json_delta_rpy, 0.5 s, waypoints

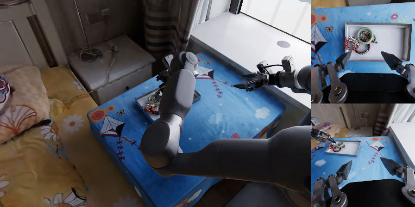R 416 -202 179, 81 15 -57, 18 -98 0, 88. L 602 90 106, 39 -4 -92, -9 -100 0, 88. Camera 48 581 904, 52 -41 -75, -62 -78 0

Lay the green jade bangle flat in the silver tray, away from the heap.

{"left": {"position": {"x": 10.5, "y": -4.8, "z": -5.1}, "rotation": {"roll": 0.5, "pitch": 3.0, "yaw": 0.0}}}
